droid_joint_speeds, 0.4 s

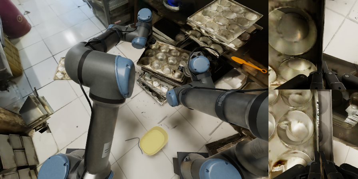R joints -68 -105 -132 -10 69 42, 555 -322 309, 46 -20 -87, -43 -90 -2, 4. L joints -105 -142 -63 -46 87 189, 807 -72 310, 31 -14 -94, 43 90 1, 3. Camera 76 1 1007, 44 2 -90, 3 -100 -1

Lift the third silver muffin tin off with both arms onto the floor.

[0.07, -0.03, 0.06, -0.04, 0.00, 0.02, 1.00, 0.07, 0.05, -0.11, 0.06, 0.00, 0.02, 1.00]
